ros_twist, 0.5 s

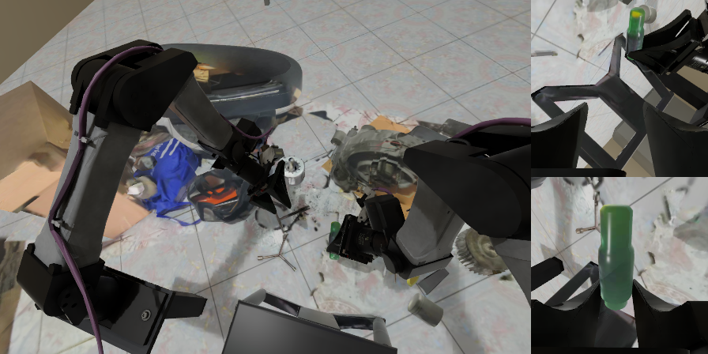R 242 -60 158, 19 56 -81, 6 -83 -56, 33. L 298 101 236, -11 -76 -64, 14 -65 74, 60. Camera 83 -15 821, 43 27 -86, 29 -94 -15

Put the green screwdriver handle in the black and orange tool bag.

right_twist: {linear: {x: -0.008, y: 0.092, z: 0.024}, angular: {x: 0.23, y: 0.09, z: -0.16}}
right_gripper: {position: 0.000}
left_twist: {linear: {x: 0.000, y: 0.000, z: 0.000}, angular: {x: 0.00, y: 0.00, z: 0.00}}
left_gripper: {position: 0.060}
